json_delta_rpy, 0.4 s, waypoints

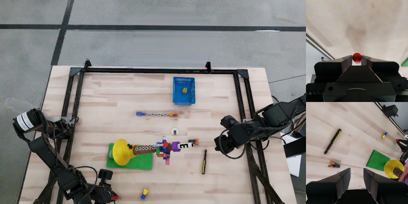R -107 -230 213, -21 51 -84, -39 74 55, 23. L -282 193 37, -13 -63 -76, 98 -19 -1, 16. Camera -296 25 1045, 42 0 -91, 1 -100 0

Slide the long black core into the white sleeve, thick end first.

{"right": {"position": {"x": -5.4, "y": 5.9, "z": -87.0}, "rotation": {"roll": -22.5, "pitch": 12.0, "yaw": -15.4}}, "left": {"grip": 0.00}}
